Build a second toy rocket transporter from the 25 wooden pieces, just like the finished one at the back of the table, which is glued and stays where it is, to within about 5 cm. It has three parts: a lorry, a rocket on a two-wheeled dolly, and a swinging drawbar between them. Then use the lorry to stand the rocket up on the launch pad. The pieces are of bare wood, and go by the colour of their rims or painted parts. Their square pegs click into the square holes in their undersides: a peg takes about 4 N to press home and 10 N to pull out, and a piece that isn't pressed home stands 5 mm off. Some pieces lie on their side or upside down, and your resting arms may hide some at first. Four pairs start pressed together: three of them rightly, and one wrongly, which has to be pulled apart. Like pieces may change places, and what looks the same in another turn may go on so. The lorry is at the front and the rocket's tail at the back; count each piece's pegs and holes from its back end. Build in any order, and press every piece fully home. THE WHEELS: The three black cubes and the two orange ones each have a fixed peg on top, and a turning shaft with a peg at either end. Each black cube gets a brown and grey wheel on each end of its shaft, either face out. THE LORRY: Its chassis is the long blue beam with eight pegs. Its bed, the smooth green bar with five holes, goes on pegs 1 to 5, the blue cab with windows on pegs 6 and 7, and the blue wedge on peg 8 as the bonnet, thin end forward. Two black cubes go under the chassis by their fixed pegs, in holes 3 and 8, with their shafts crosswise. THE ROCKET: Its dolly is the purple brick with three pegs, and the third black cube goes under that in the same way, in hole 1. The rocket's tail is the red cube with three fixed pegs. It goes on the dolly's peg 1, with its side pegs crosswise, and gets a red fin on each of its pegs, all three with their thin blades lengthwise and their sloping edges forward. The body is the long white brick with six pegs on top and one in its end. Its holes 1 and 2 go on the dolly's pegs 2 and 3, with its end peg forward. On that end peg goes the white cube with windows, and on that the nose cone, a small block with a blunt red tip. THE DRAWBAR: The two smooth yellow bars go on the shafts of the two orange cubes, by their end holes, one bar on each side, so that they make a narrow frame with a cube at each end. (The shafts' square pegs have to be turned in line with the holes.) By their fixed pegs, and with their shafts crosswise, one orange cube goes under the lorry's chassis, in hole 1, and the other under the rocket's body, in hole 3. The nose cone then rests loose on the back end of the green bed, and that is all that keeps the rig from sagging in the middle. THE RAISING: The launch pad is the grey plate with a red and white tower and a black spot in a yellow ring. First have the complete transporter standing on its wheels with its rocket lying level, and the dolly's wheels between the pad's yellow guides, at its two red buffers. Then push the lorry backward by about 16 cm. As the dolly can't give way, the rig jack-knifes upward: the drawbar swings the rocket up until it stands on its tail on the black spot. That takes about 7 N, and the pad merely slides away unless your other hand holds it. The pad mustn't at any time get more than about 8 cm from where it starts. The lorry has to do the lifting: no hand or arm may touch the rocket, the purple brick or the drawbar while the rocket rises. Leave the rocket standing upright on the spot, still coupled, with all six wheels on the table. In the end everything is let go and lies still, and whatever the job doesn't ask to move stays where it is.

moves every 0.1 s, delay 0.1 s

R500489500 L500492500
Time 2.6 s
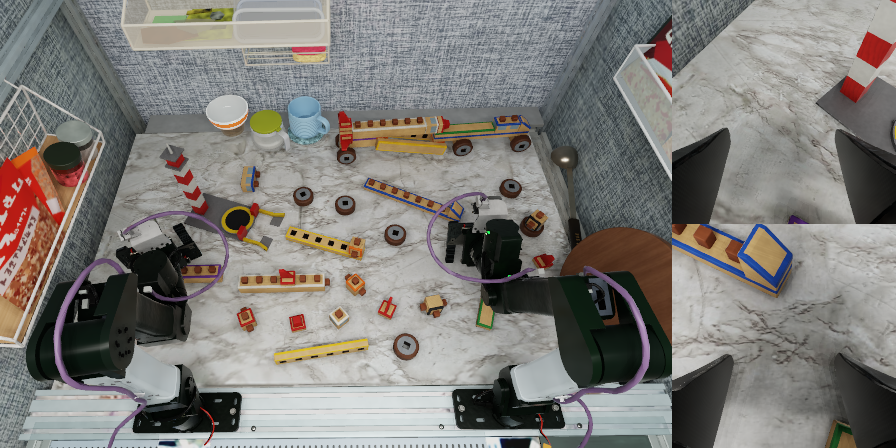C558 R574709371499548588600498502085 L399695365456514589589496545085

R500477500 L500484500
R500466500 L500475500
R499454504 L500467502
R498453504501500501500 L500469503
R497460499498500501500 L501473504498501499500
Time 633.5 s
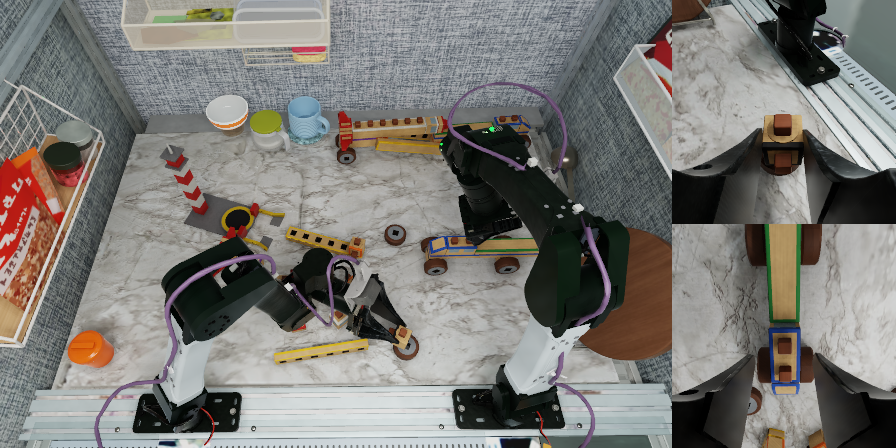C558 R571683359546589500501500400049 L530694310589502455456494411031

L510494500504500494490
L510490501504500494490
L510487502504500494490
L509486503504500494490
L509486503503499494490
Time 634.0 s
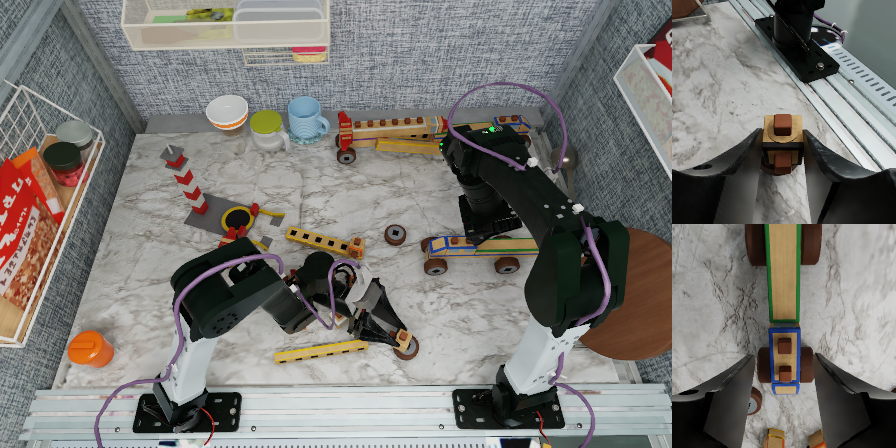C558 R571683359546589500501500400049 L530697309589502455455495411031

L509486503503500494490
L509487503503499495490
L509487503503499495490
L509487503503500495490
L509487503503500495490
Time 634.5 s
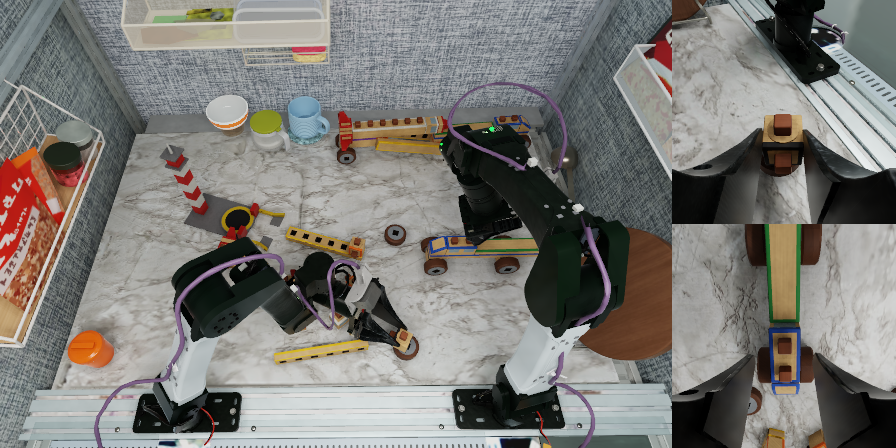C558 R571683359546589500501500400049 L530696309589501455455495411031

L509487503503499495490
L509487503503499495490
L509487503503500495490
L509487503503500495490
L509487503503500495490
L509487503503499495490
L509487503503499495490
L508488502502499496490
L506490502502499497490
L506490503502499497490
L506490503502499497490
L506491503502499497490
L506491503502499497490
L506491503502499497490
L506490503502499497490
L506490503502499497490
L506491502502499497490
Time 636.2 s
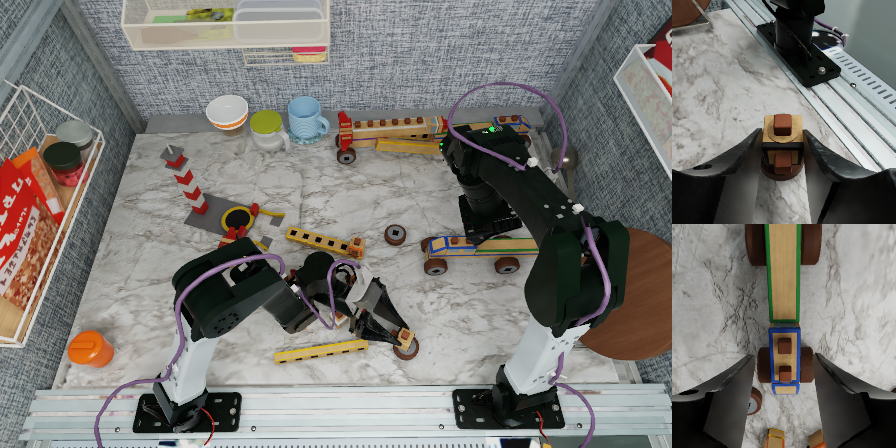C558 R571683359546589500501500400049 L531695309589500454454497411031

L505492502501499497490
L505492502
L505492502
L504493502
L504494502
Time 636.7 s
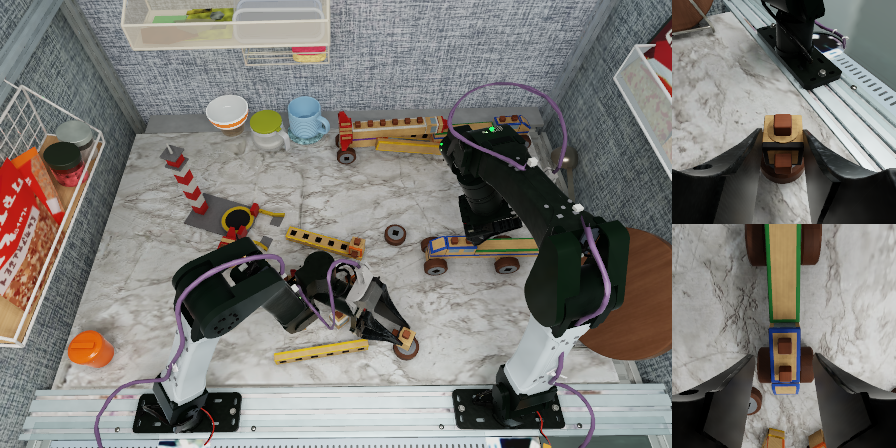C558 R571683359546589500501500400049 L531695309589500454454498411031

L504495501
L503496501
L503497501
L503497502
L503497502
L503497502
L503498501
L502497501
L502498501
L502498501
L502498501
L503501500501499500490
L505503498
L505503498
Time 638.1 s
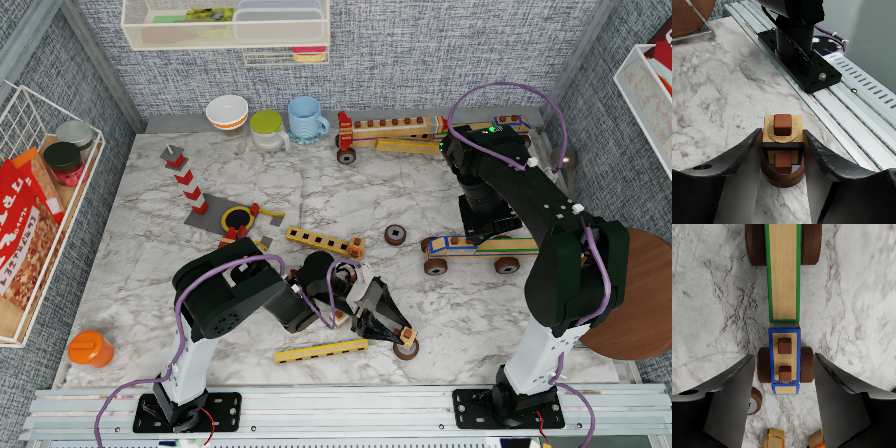C558 R571683359546589500501500400049 L532694309589499454454499411031

L505505499
L504506502502498500490
L504506503502497500490
L503506504503497499490
L503504503502498500490
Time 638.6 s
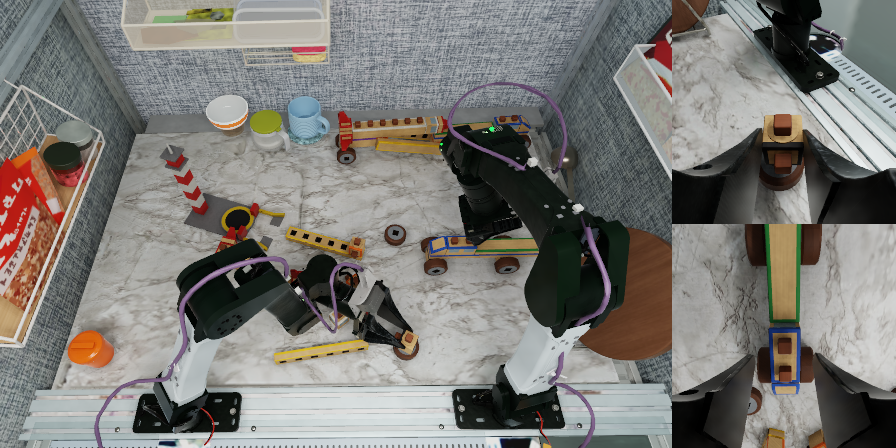C558 R571683359546589500501500400049 L532695308588499453453499412031

L502504503
L502502503
L502501503
L502501503
L502501503
L502501503
L502501503
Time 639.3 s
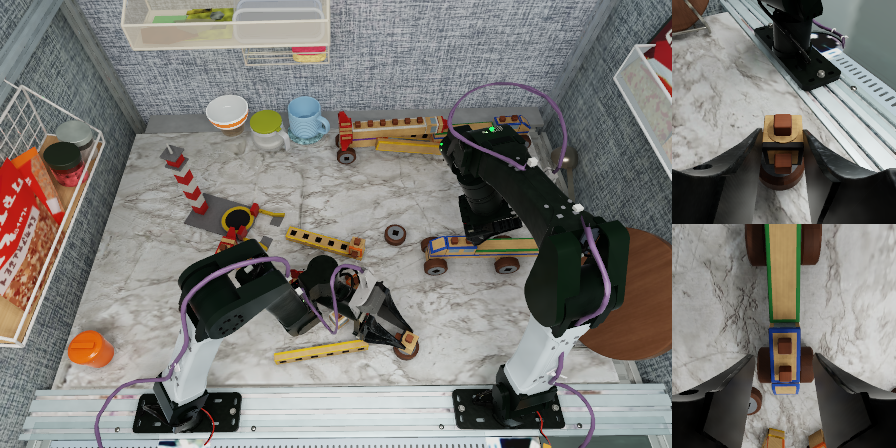C558 R571683359546589500501500400049 L533696308588500453453499412031

L502501503
L502501502
hold
hold
hold
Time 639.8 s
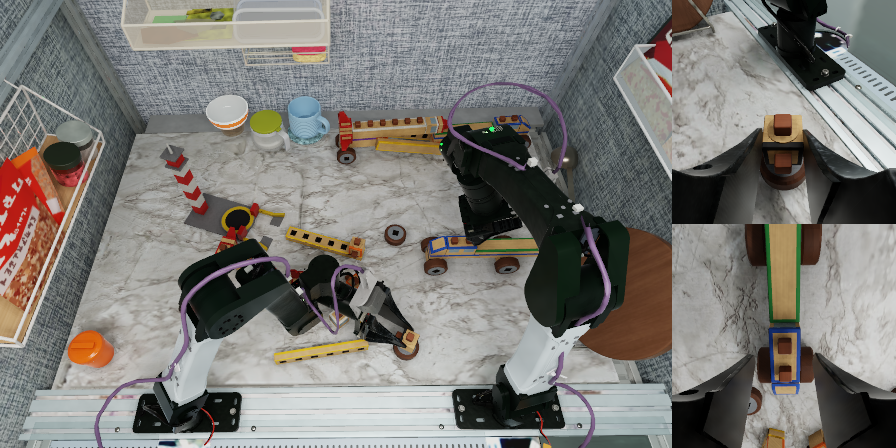C558 R571683359546589500501500400049 L533696308589500454454500411031

hold
L500505500
L499510499498500502490
L499512499
L499511499
L498510499498500502490
L497513498497500504490
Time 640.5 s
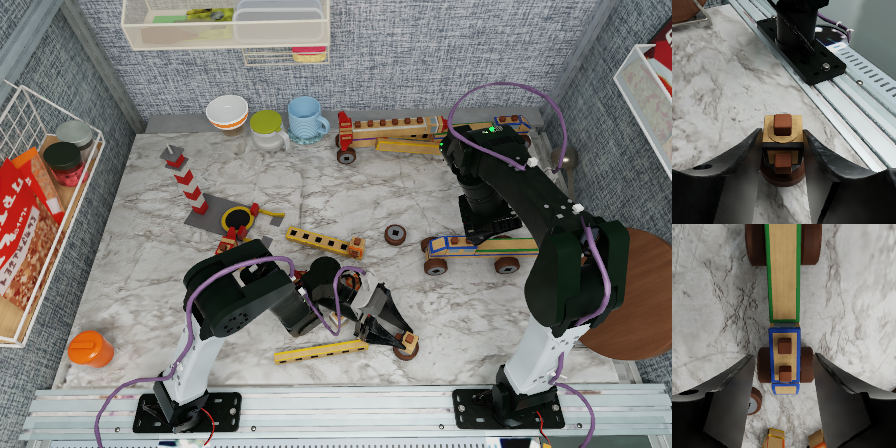C558 R571683359546589500501500400049 L533699308589501455455499411031

L496517498496500505490
L495521497495500507490
L494525496494500508490
L493527496493500509490
L492530495492499510490
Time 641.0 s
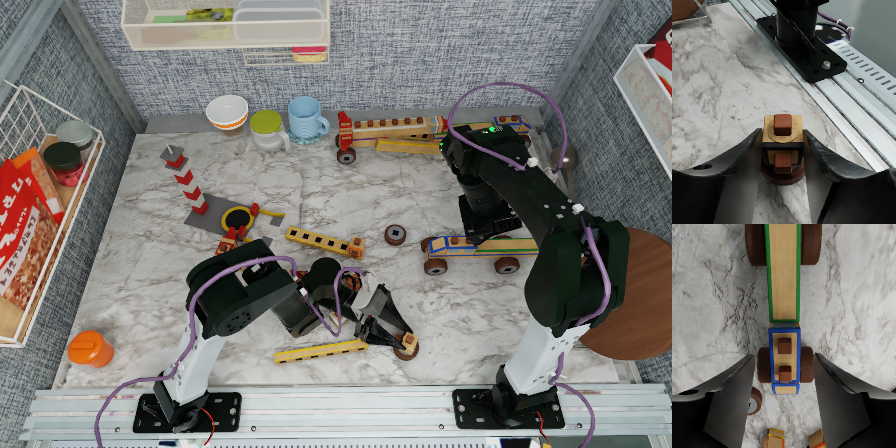C558 R571683359546589500501500400049 L533700308589501454454498411031

L492533495491499511490
L491537495490499513490
L490541494488499515490
L490540494488499515490
L489539494489498515490
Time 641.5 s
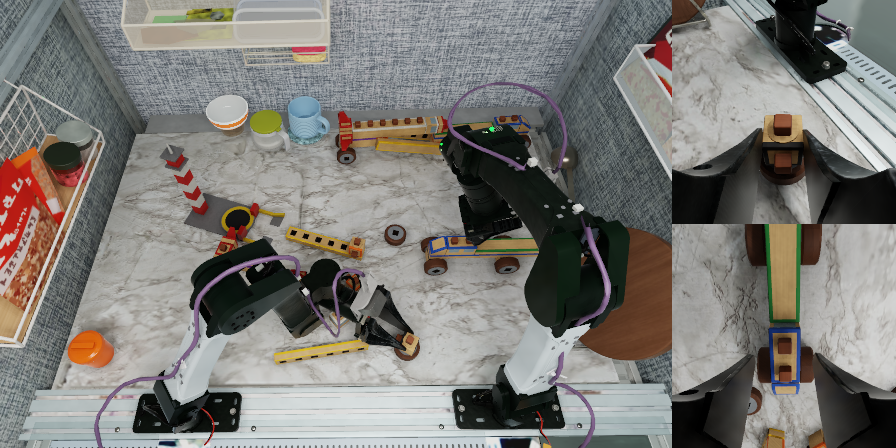C558 R571683359546589500501500400049 L533700308589500454454500411031

L489539494489498515490
L489539494489498516490
L490531495491498513490
L492523496493498510490
L494516498495498507490
L496508499497498504490
L497501500499498502490
L499494501501498499490
L499494501
L499494501
L499494501
L499494501
L499494501
L498495501
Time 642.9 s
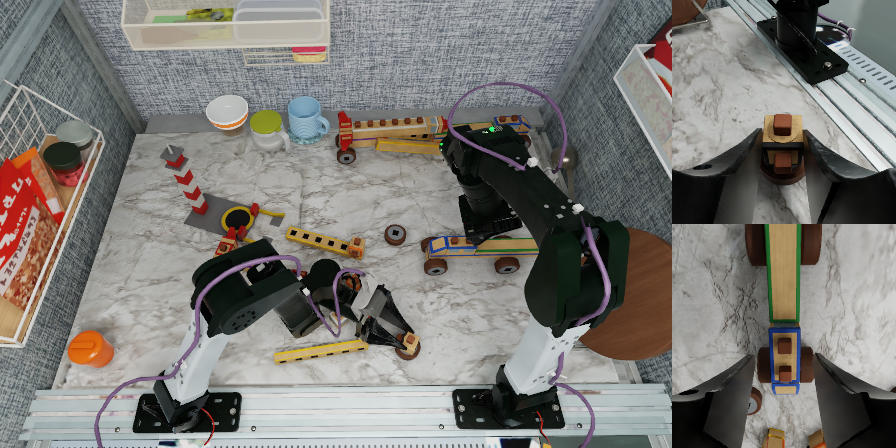C558 R571683359546589500501500400049 L534700309589500454454500411031

L497495499
L497497498
L497499498
L497500497
L497500497
L497499497
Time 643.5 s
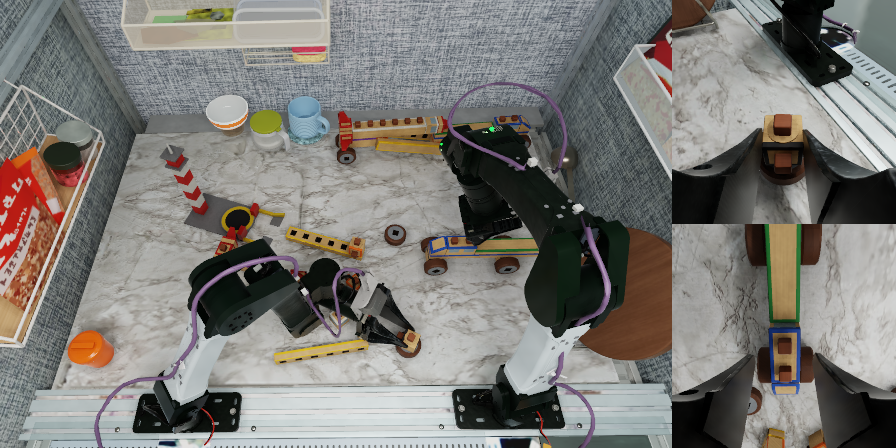C558 R571683359546589500501500400049 L534699309590500456456501410031

L498498498
L498498498
L498498498
L498499498
L498499498
L498499498
L498498498
L498498498
L498498498
L499498499
L499499499
L499499499
L499499499
L499499499
L499499499
L499499499500501500519
L499499499500501500519
L499499499500501500518
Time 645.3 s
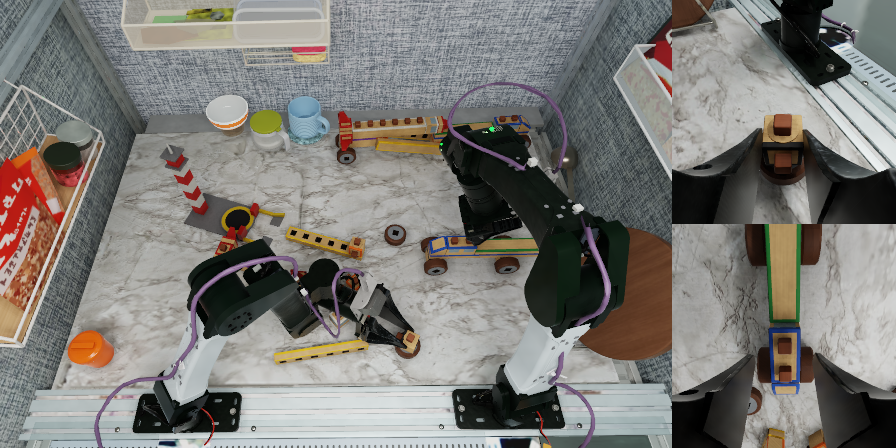C558 R571683359546589500501500400049 L534699309590500456456501410039

hold
hold
hold
hold
R489497504500496502525 L494493502
R478493509499492504525 L489484505
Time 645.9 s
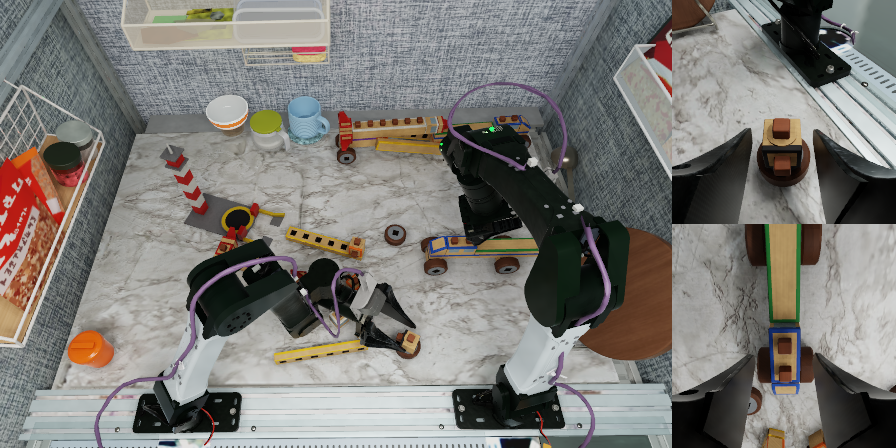C558 R571683359546589500501500400055 L534698309590499456456501410049

R465495515499487506518 L486479506
R455500518497484507500 L486478508
R457507513496484507500 L488487508
R458512512495484507500 L491495504497499504500
R458514513496484508500 L493499502496500504500
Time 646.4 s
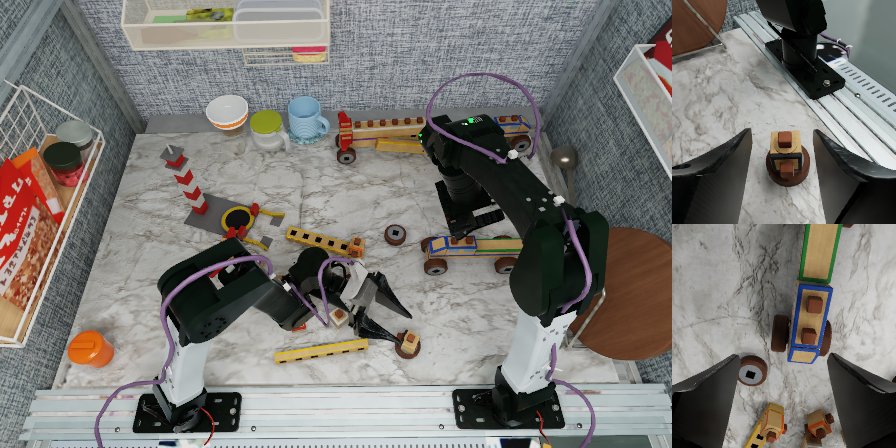C558 R560682365541591506515500401074 L530688311589498455455505411049

R458513516498485508500 L495499501496499504500
R455518519499484509500 L496504502497499503500
R455521520499483509500 L497510503497499503500
R457520520500484509500 L497515503497499503500
R459522520501485509500 L497514503497499503500
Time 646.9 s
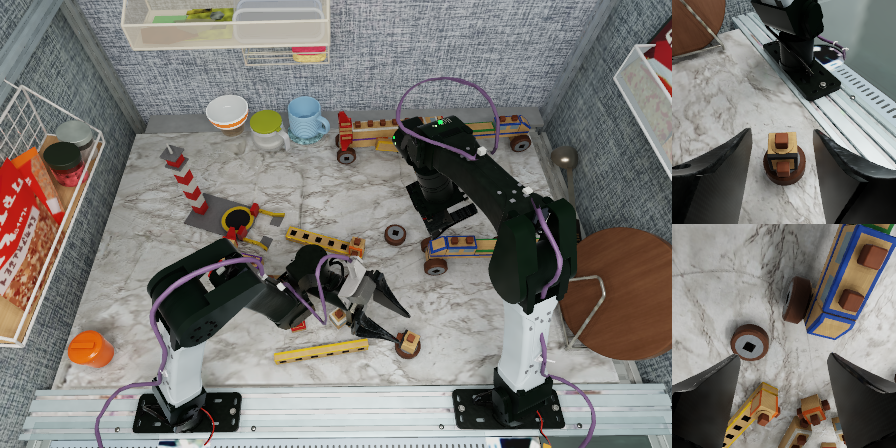C558 R547688369534594508532497405074 L529687310589498455455504411049

R463521517501487508500 L497514503498499503500
R467519516501488508500 L498514503498499503500
R475513513502492506500 L498513504497499503500
R479512512502493506500 L498513504497499503500
R482510510502494505500 L498513504497499503500
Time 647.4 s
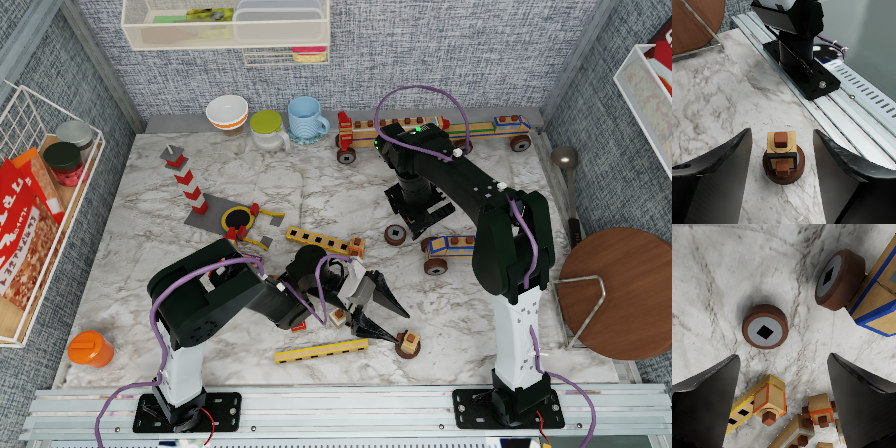C558 R538696373528595511544498410074 L529687310589498455455504411049

R483512509502495504500 L498513503497499503500
R484514508501495504500 L498513503498499503500
R485512506501496503500 L499512503498499503500
R488512505501497503500 L499510502
R490513503500497503500 L499510502
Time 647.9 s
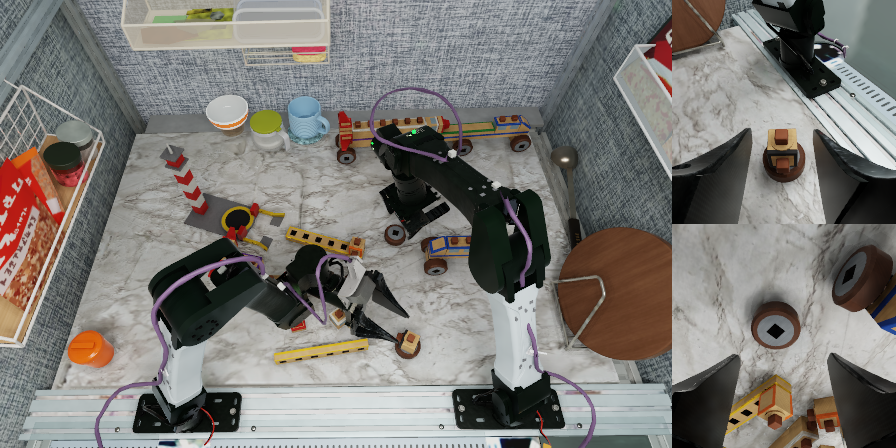C558 R535698375525596513547500412074 L529688310589499455455503411049

R491514502500497503500 L499510502
R493517500499497502500 L499510502
R494516499 L499510502
R494513499 L499510502
R494511500 L499509502
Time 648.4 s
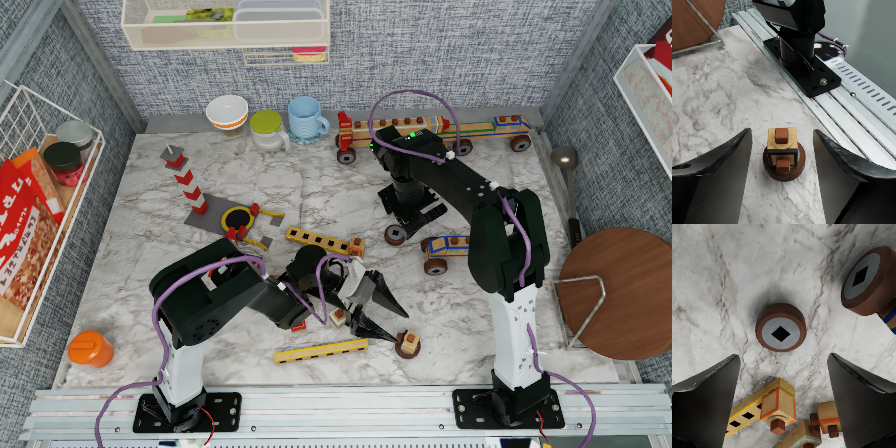C558 R535700376524596514548501412074 L529688311589499455455503411049

R494510499 L499505501
R494510498
R495510498
R495510498
R495510498
R495510498
R495510498
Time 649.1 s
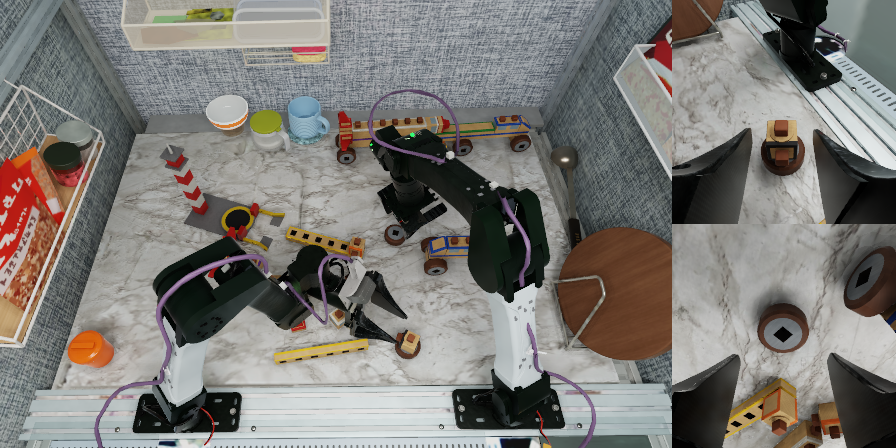C558 R535700376524596514548501412074 L529690311590500456456501410049

R495509498
R495507498
R496506498
R496506498
R497504499
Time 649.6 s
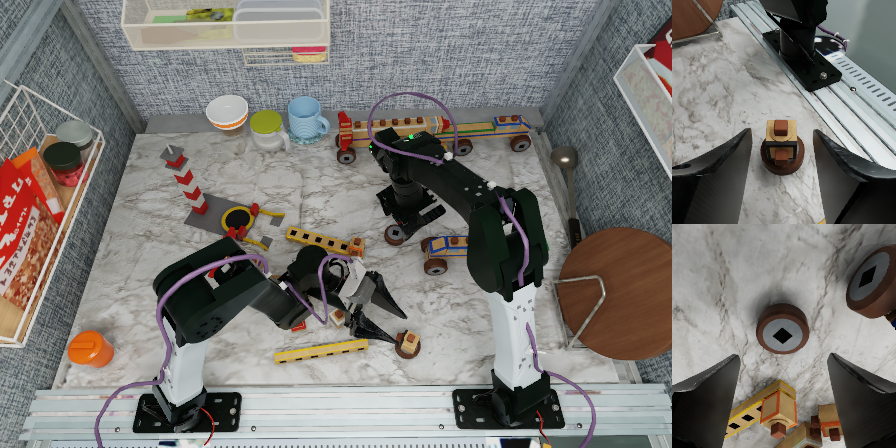C558 R534702376523596514548501413074 L528691311590500456456501410049

R498502500
R498501500
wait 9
R500508501
R500515501
R501517501
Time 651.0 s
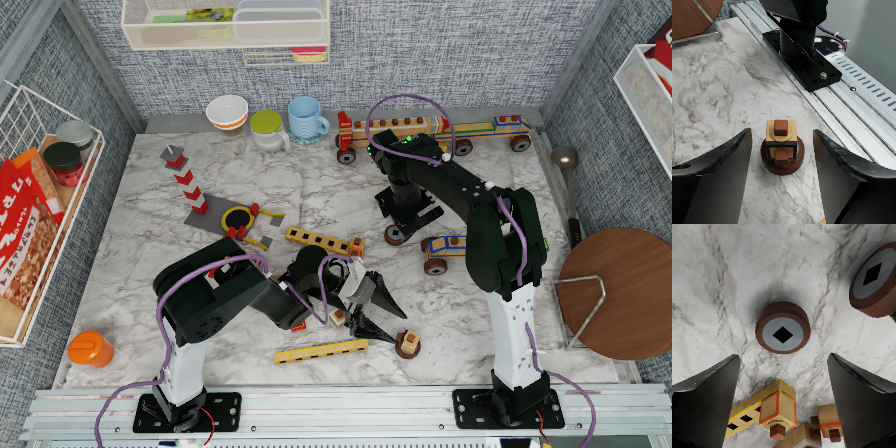C558 R533703375523596514549501413074 L528691311590500456456501410049

R502518500
R501515502
R501513502
R502512502501501501500
R502512501
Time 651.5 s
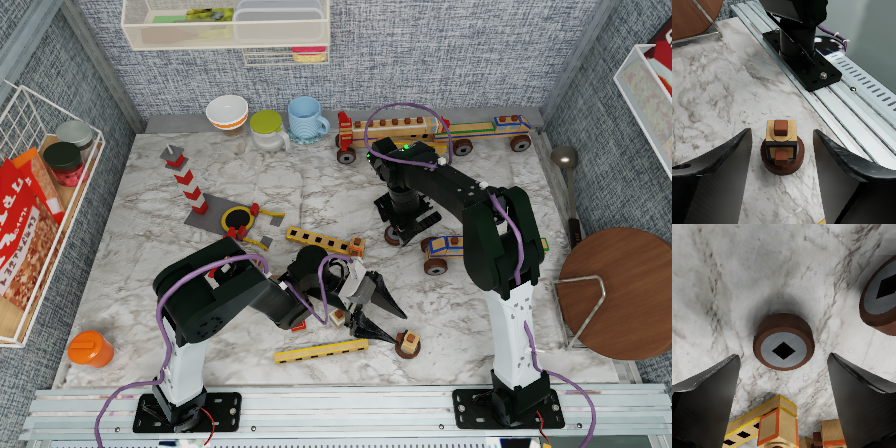C558 R533709376523596514549501413074 L528691311590500456456501410049

R503512501
R503511502
R503509502
R504506501
R504504501
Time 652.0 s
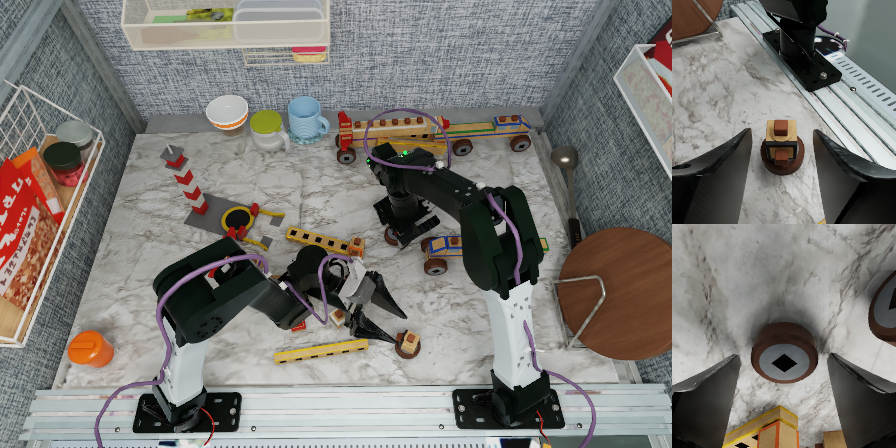C558 R533712376522597514549502413074 L528691311590500456456501410049

R504502500
R505502499
R505502499
R505502499
R505501499
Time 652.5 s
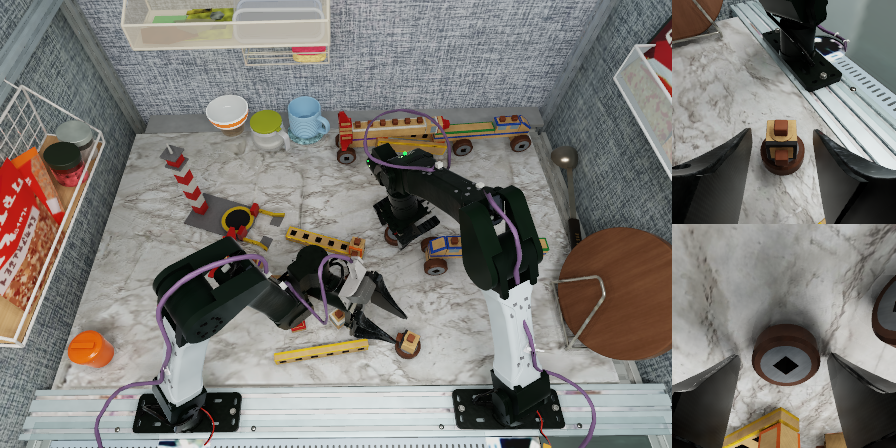C558 R533713376522597514549502413074 L528691311590500456456501410049

R505501499
R504501499
R504501500
R504501500
R505501500
R504501500
R504501500
R504501500
R504501500
R505501500
R504501499
R503501499499500500460
R503501499499500500460
R503501499500500500460
R503501500500501500460
R503501500500501500460
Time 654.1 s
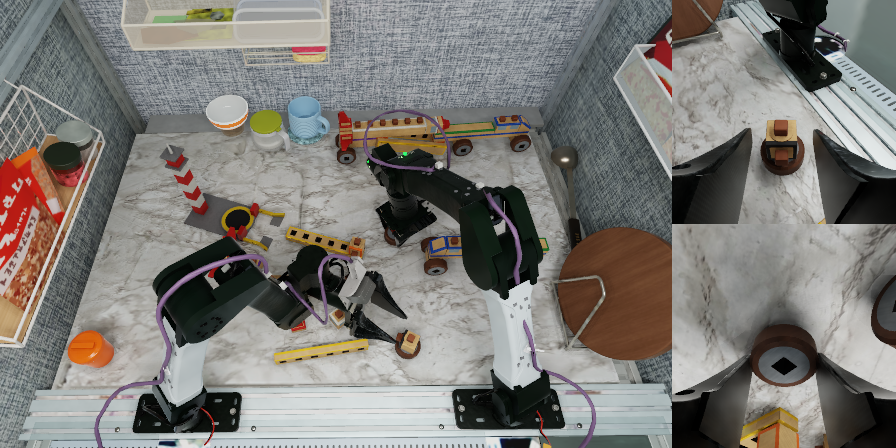C558 R533713376522597514550502413052 L528690311590500456456501410049

R503500500500501500460
R502486499500500500490 L490498498494499503500
R501471497500498500490 L480497496488498508500
R501468492498490500490 L471495495482497511500
R500466487498483501490 L468493495478496513500
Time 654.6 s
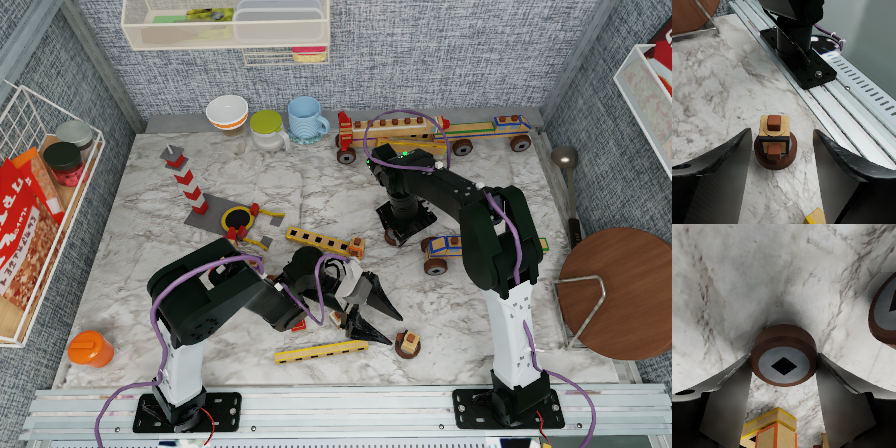C558 R533712375522597513551500414052 L525690310590501457457496410049

R501468483497477502490 L467496493475497514500
R501469480498474503490 L467501490473498516500
R501472477497472503490 L467502489471498516500
R501476475497471503490 L466502489471498516500
R498479477497470503490 L466501489470498515500
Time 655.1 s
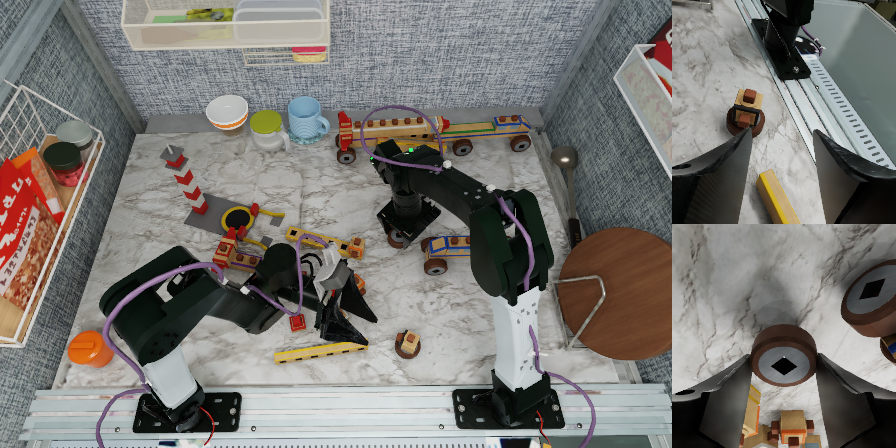C558 R534707369518598512571496429052 L513686309593503463465470411049

R497480477498469503490 L466501489470498515500
R496479478498469503490 L467501489471499514500
R497479478499469504490 L468501488471499513500
R497479480500469504490 L475505489475500511500
R497480479500469504490 L480510489478501510500
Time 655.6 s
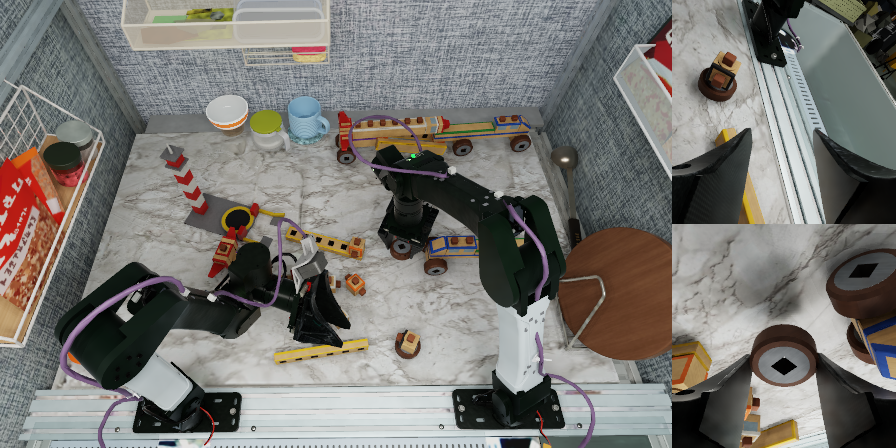C558 R534704360512599509590493458052 L502684307595504468476444421049

R496480480501469505490 L488514491484502507500
R495480481501470505490 L492516493488502505500
R496481481501470505490 L496513495492502504500
R496481482501470505490 L497510497494502503500
R497482480501469505490 L498505498496502501500
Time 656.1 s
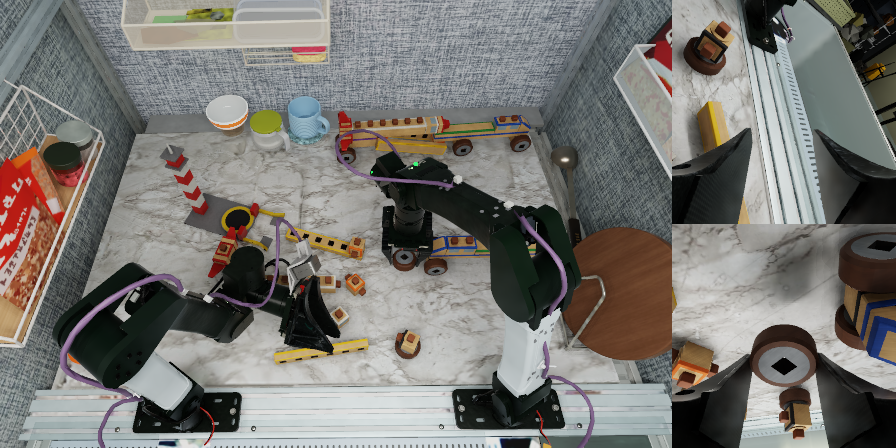C558 R534701352506599508599494492052 L498687306595506468480432429049

R497483480501469505490 L498505498496502501500
R497483480502469506490 L498505498496502501500
R496483481502470506490 L498505498496502502500
R496483481502470506490 L498506497496502502500
R495484481502470506490 L498506497496502502500
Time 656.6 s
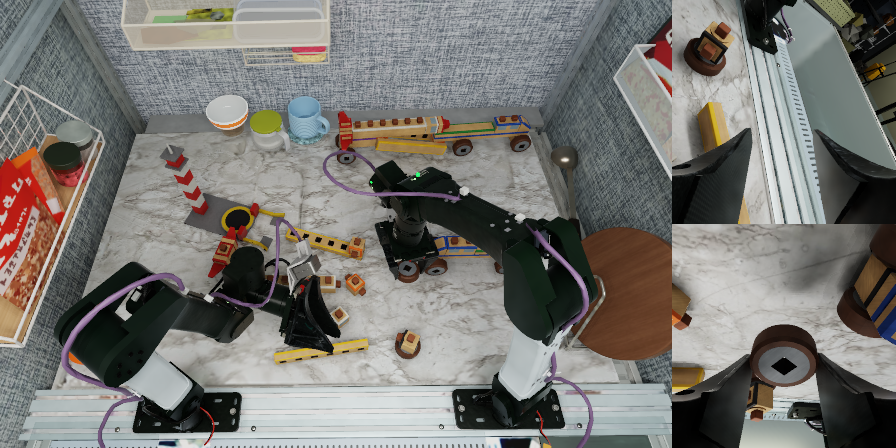C558 R535699344501600506596497527052 L498687306595506468480433429049

R496485480502469506490 L498505498496502502500
R496485479502469506490 L498505498496502502500
R497485479502470507490 L498505497496502502500
R496485480502470507490 L498505498496502502500
R497485479502470507490 L498505498496502501500
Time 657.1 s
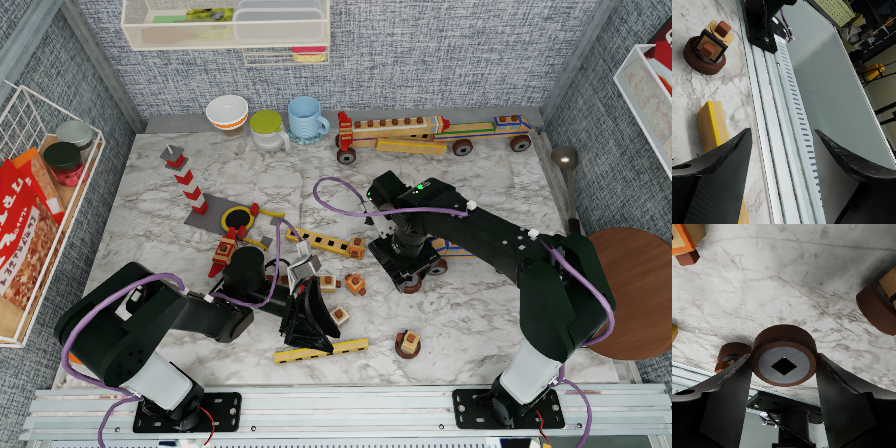C558 R535696337495600505581501558052 L498687305595506468480432429049

R496486478502470507490 L498505498496502501500
R497487477502470506490 L498505498496502501500
R498487476502470506490 L498505498496502502500
R498487476502470506490 L498505497496502502500
R499487475501470506490 L498505498497502502500
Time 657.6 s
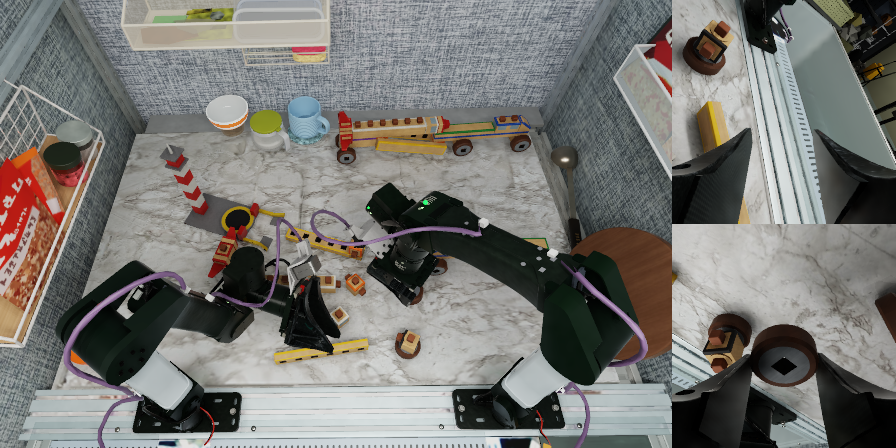C558 R534694330489599503556504583052 L498688305594505468480432429049

R499487475501470507490 L498504498496501502500
R499488475501470507490 L498504498497501502500
R499489474501470507490 L499504498497501501500
R498489474501470507490 L498504499497501501500
R498489474501470507490 L499504499497501501500
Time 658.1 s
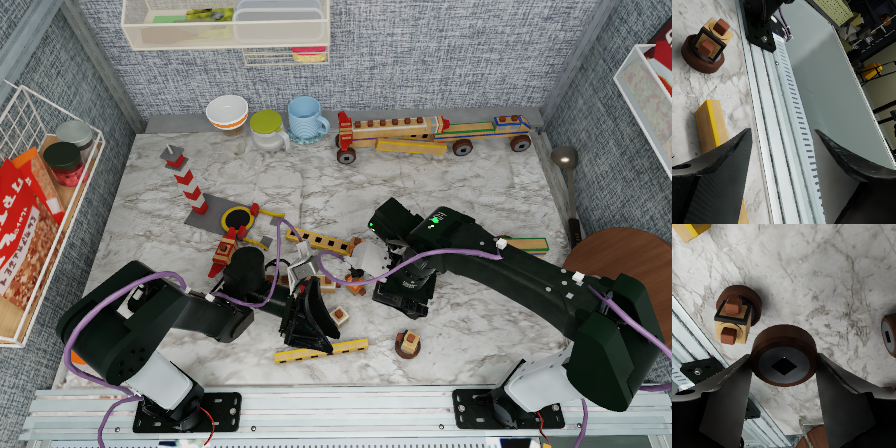C558 R534691322483599500525504597052 L498688305594506467480432430049

R499489474501470507490 L499504499497501501500
R499490473501470507490 L499503498497501501500
R499490473501470507490 L499503498498501501500
R499492479500478505490 L499503498
R498497482500482505490 L499503498
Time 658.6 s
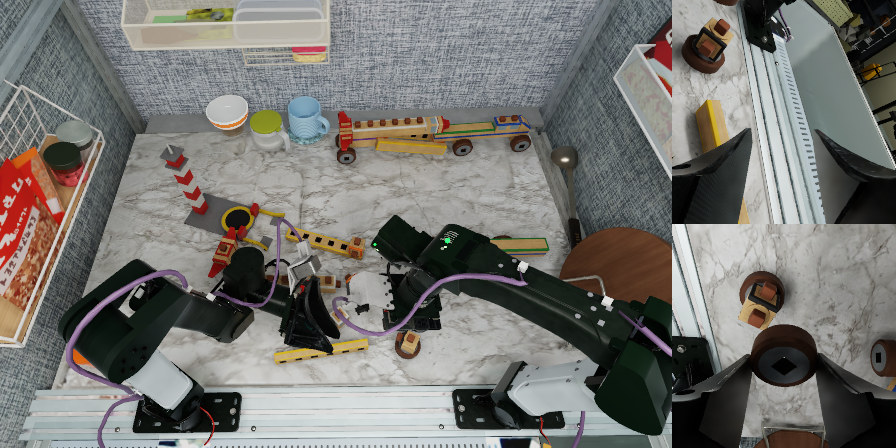C558 R534688315479598496490501599052 L498688305594505467480431430049

R498502484499487504490 L498503498498501501500
R498505483499488504490 L498503498497501501500
R496501488500491505490 L499503498498501501500
R494501492500494506490 L499503498
R492502495500497506490 L499503499
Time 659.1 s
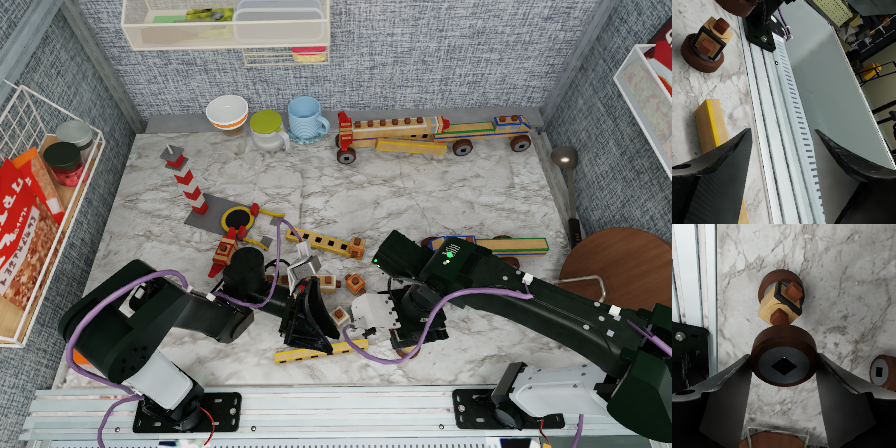C558 R535690310480598493475502597052 L498688305594505467480431430049

R492504495500498505490 L499503499
R492505494500498505490 L499503499
R491503495500499505490 L499503499
R492501496500500505490 L499503499
R493498497500500505490 L499503499
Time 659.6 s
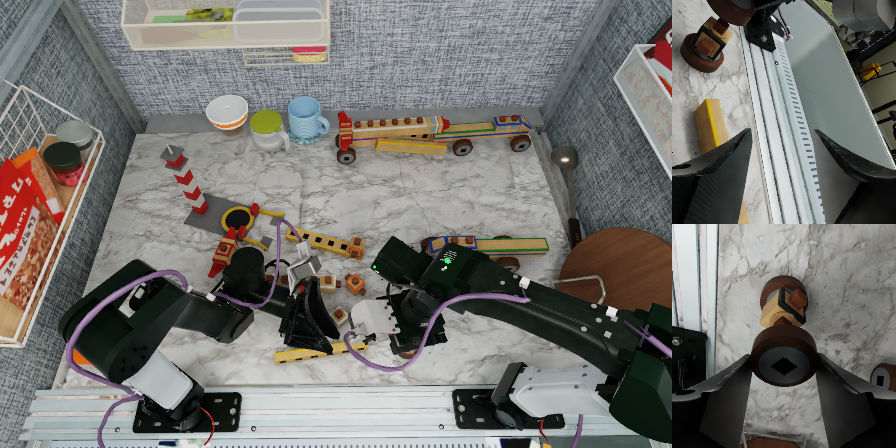C558 R534693309479598492473502596052 L498688305594505467480431430049

R494497497500500505490 L499502499
R495497497500500505490
R495497496499500504490
R495497497500501504490
R495496497500501505490
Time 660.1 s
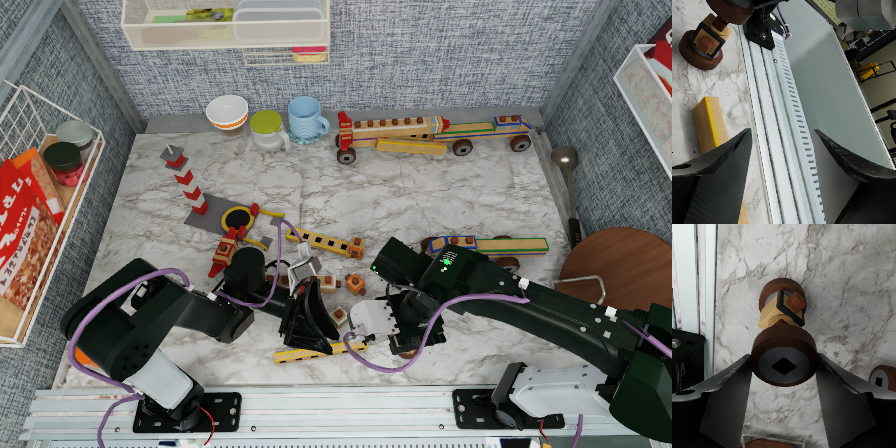C558 R534693310479597493473501596052 L498689305594506467480430432049

R495496497500501505490
R495496497500500504490
R495496496499500504490
R495497496499500504490
R495497496499500504490
R495496496499501504490
R495497496499501504490
R495497496499501504490
R495496497499500504490
R495496496499500504490
R495497496499500504490
R495496496499501504490
R495496496499501504490
R495496497499501504490
R495496496499500504490
R495496496499500504490
R495496496499500504490
R495497496499500504490
R495496496499501504490
R495497497500501504490
R495497497500500504490
R496497497500501504490
R496497497500501504490
R496497497499501503490
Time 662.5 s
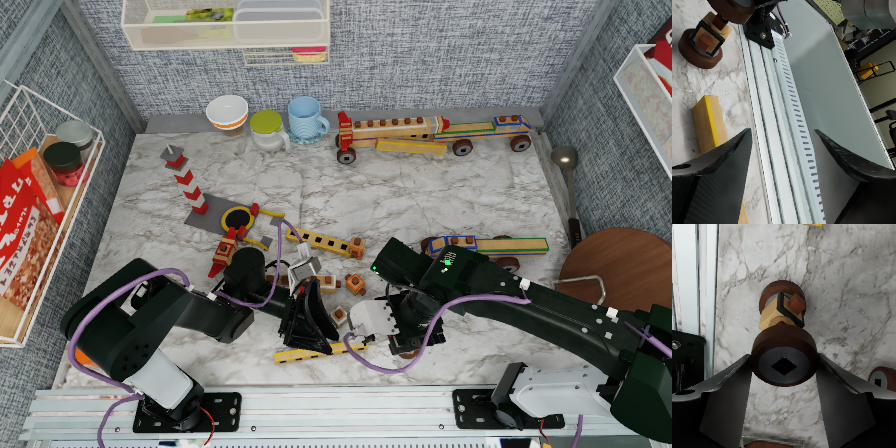C558 R534693309478597493472501596052 L497689305594506467480430432049

R496497497499501503490
R496497497499501503490
R496497498499501503490
R496497498499501503490
R496497498499501503490
R497497498500501503490
R497497498500501503490
R497498498
R497498498
R497498498
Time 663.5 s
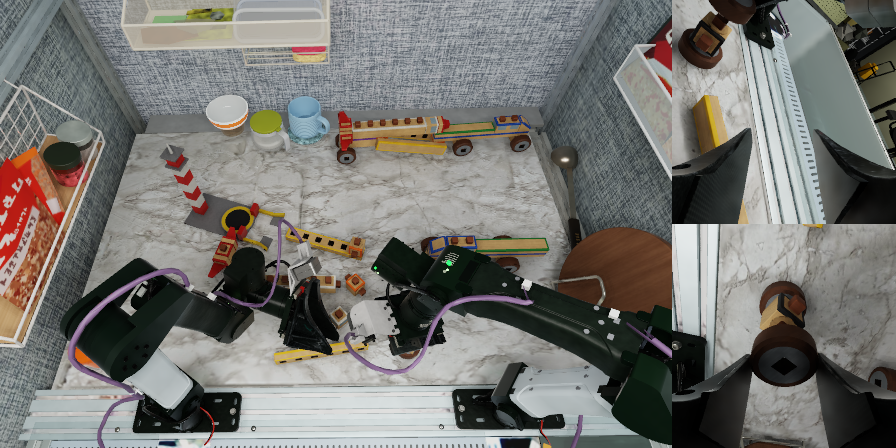C558 R533693309477597493472501596052 L497689305594506467480430432049

R497498498
R497501497500502503490
R498503497500502504490
R498505497501503504490
R497505497501502504490
R496505498501502504490
R496504499501501503490
R496502500500501503490
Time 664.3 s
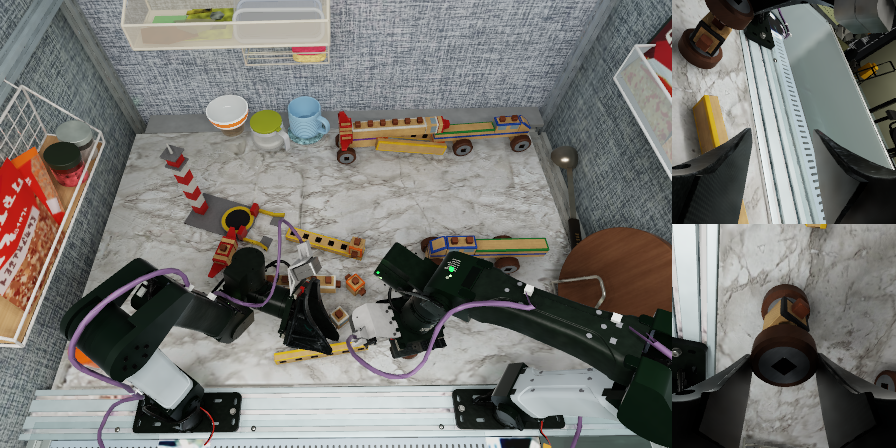C558 R534695308476597493474500597052 L497689305594506467480430432049

R496500500500501503490
R496499500
R497499499
R497499499
R497499499
R497499499
R498500499
R498500499
R498500499
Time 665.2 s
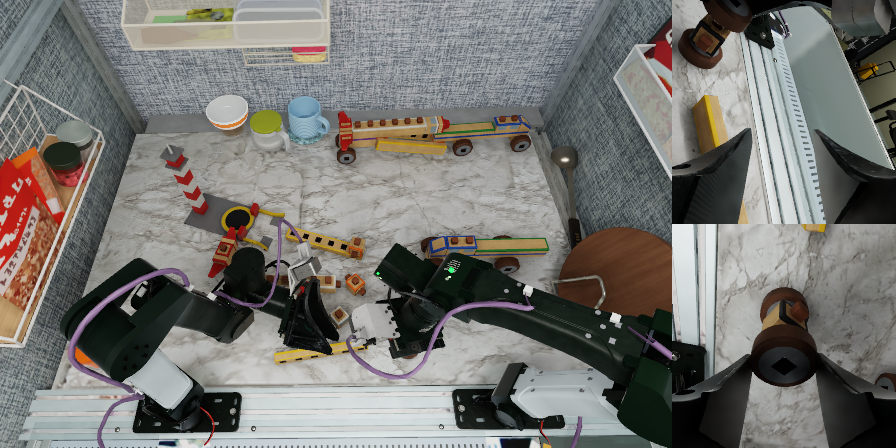C558 R533695308475597494474500597052 L497689305594506467480430432049

R498499499
R498499499
hold
hold
hold
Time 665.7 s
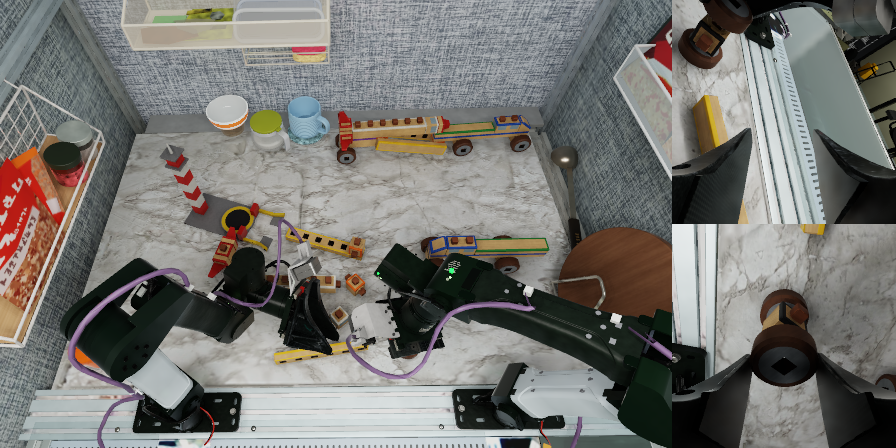C558 R533695308474596494475499597052 L497689305594506467480430432049

R499499500500501501490
R499499500500502500490
hold
hold
hold
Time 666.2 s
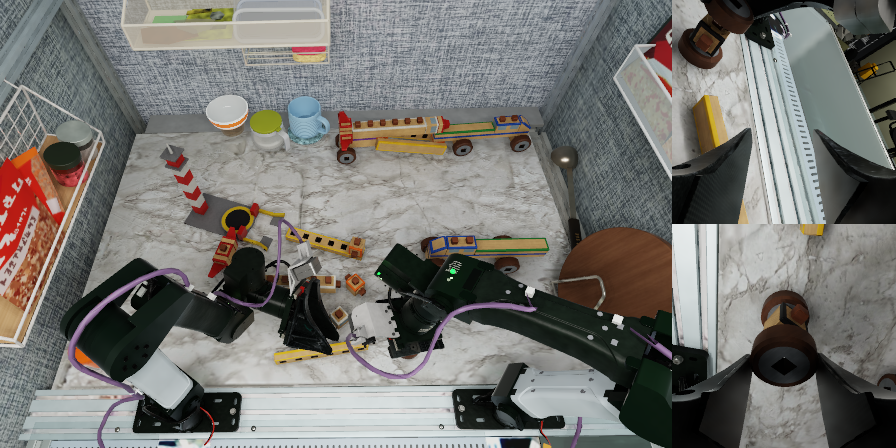C558 R533695308473596494476500597052 L497689305594506467480430432049

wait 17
R500499501500501501490
hold
hold
hold
hold
hold
hold
hold
hold
hold
R499499501
R500499501500502500490
hold
hold
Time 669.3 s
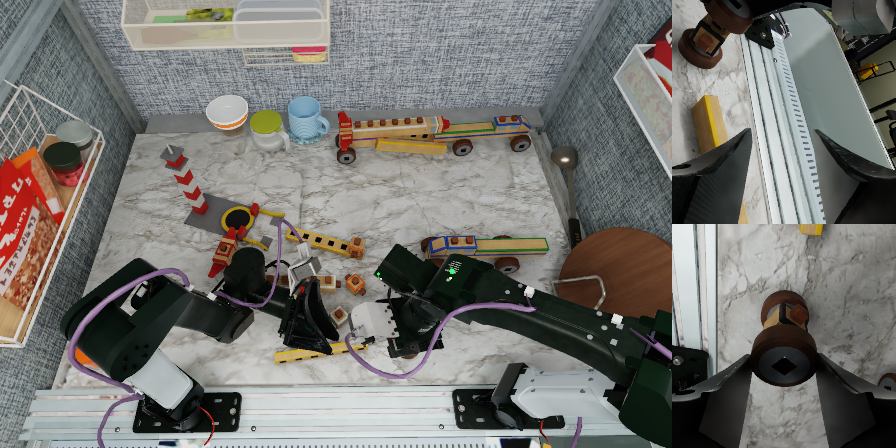C558 R533695308473596494477500597052 L497689305594506467480430432049

hold
hold
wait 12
R501506500499500498490
R502511499497500495490
R503513499496500495490
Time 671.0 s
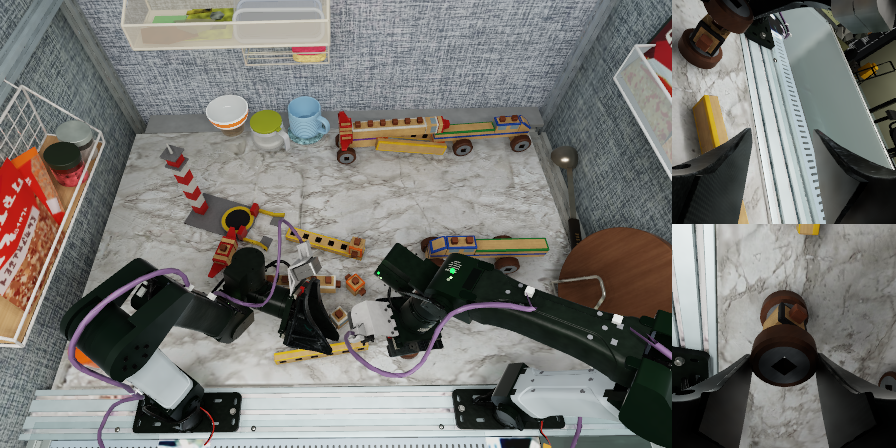C558 R533695308473596494479500598052 L497689305594506467480430432049

R503513498496500494490
R504512497497500496490
R505513495497500496490
R507515494498500497490
R509518493497501496490
